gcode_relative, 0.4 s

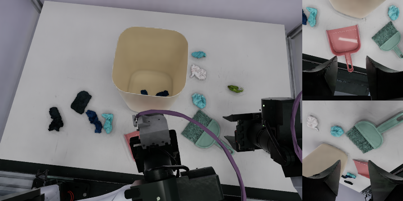R 264 -225 153, 35 3 -94, -92 -19 -35, 54. L 179 -3 216, 66 13 -74, 28 -96 8, 58. Camera 153 16 746, 28 2 -96, 11 -99 2

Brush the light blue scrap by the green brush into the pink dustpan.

T1 G91 G1 X-10.9 Y-11.9 Z-23.1 A2.2 B5.7 C-8.7 S54.3
T2 G91 G1 X-30.7 Y-11.3 Z-40.5 A-0.6 B4.5 C3.6 S58.2
